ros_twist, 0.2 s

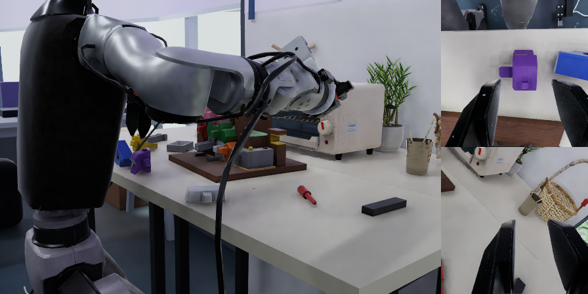R 334 -229 175, 90 42 -16, 43 -69 59, 27. L 153 141 88, -11 -1 -99, -2 100 0, 44. Camera -232 -733 236, 55 81 -19, 83 -56 0

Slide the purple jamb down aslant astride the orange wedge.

right_twist: {linear: {x: -0.027, y: -0.088, z: 0.008}, angular: {x: 0.07, y: -0.01, z: -0.12}}
right_gripper: {position: 0.028}
left_twist: {linear: {x: -0.002, y: 0.001, z: -0.001}, angular: {x: 0.01, y: 0.00, z: 0.00}}
left_gripper: {position: 0.044}
